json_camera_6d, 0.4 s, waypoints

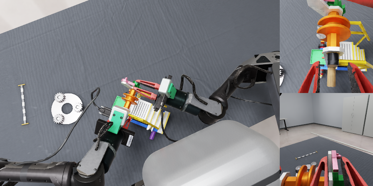R -1 -22 643, -93 -36 4, 36 -90 23, 18. L -54 77 647, 24 -47 85, 93 35 -8, 33. Camera 923, 0 -23 -97
{"right": {"position": [-0.001, -0.022, 0.643], "rotation": [0.043, -0.232, -0.972, 0.361, -0.903, 0.232], "gripper": 0.018}, "left": {"position": [-0.054, 0.077, 0.647], "rotation": [0.258, -0.812, -0.524, 0.935, 0.347, -0.078], "gripper": 0.033}}

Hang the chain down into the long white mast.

{"right": {"position": [0.006, -0.020, 0.640], "rotation": [0.024, -0.236, -0.971, 0.368, -0.901, 0.228], "gripper": 0.018}, "left": {"position": [-0.057, 0.081, 0.639], "rotation": [0.256, -0.812, -0.524, 0.936, 0.344, -0.076], "gripper": 0.033}}
